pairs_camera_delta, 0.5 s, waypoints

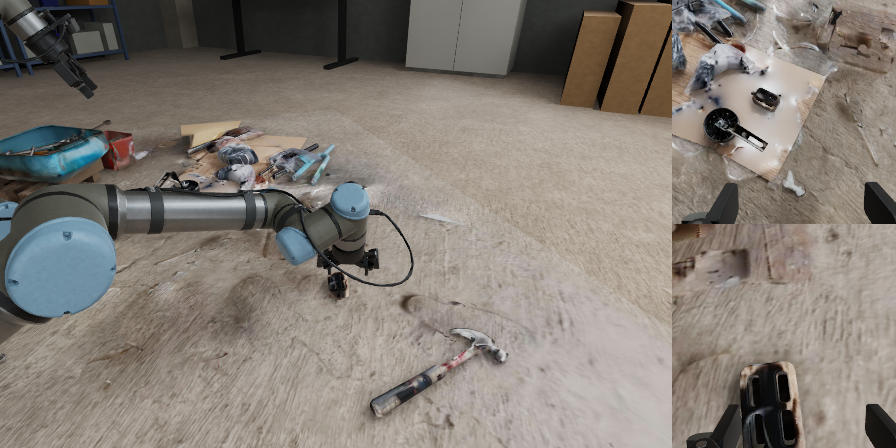R 30 122 1039, 2 53 85, 100 3 -4, 88. L -665 -358 1116, 45 65 61, 38 48 -79, 87. Camera 688, 0 -86 -50

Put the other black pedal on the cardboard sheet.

R: position x=-25 y=+16 z=+7 rotation rx=-0.1 ry=-5.5 rz=-3.1 | L: position x=+0 y=+0 z=+0 rotation rx=+0.0 ry=+0.0 rz=-0.1 grip=+1
